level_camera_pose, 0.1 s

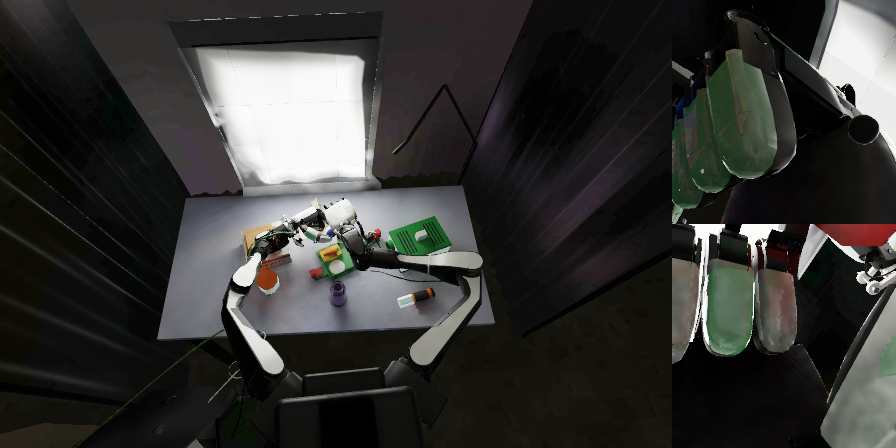R -14 1068 625, -53 84 11, 30 31 -90, 57, tips 47 111 72, 48 31 76, 23 73 8, 36 71 -7, 49 71 -22. L -44 1142 639, 91 -11 -40, 41 2 91, 29, tips 28 -100 76, 28 -43 79, 18 -73 13, 35 -70 1, 50 -70 -13. Camera 1280, -2 86 51, 100 2 0
R496767406447584511530531410057t500500500i500500500m500500500r500500500l500500500 L489786410591489460541502591029t500500500i500500500m500500500r500500500l500500500

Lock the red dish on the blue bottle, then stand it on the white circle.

R496766406446583513519527405014 L489785410591488461540502592000
